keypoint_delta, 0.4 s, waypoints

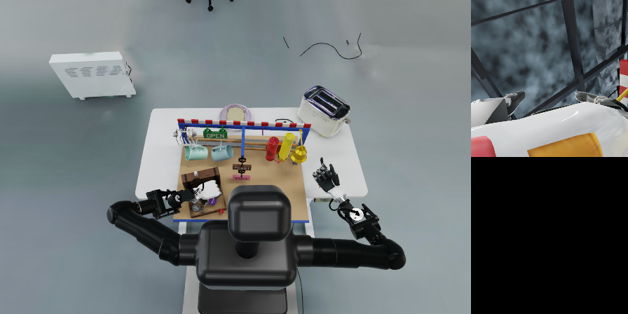R 397 980 553, -12 -84 53, -27 54 80, 60, tips -46 107 190, -50 190 198, -51 123 149, -71 125 142, -93 128 136. L -113 1246 479, 12 97 -20, 77 3 63, 40, tips -1 131 172, 4 194 184, 17 140 131, 32 150 122, 53 158 115. Camera 1299, 0 86 51, 100 0 0

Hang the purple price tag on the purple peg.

R500500500502496495499503505t500501500i500499500 L497400489528463419596462465l500500500
